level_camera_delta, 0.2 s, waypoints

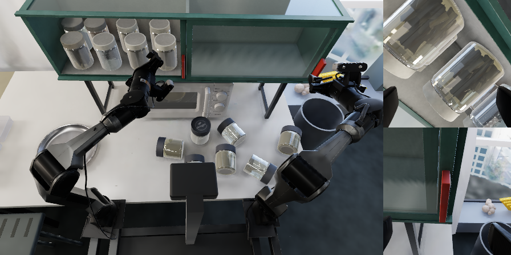R 467 540 547, 1 39 92, 100 0 -2, 98. L -145 546 604, -4 22 97, -65 73 -19, 98. Camera 918, 2 84 54, 100 -2 0

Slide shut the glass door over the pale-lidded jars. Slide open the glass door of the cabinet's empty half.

R500497502501497500501 L518492489499494461501
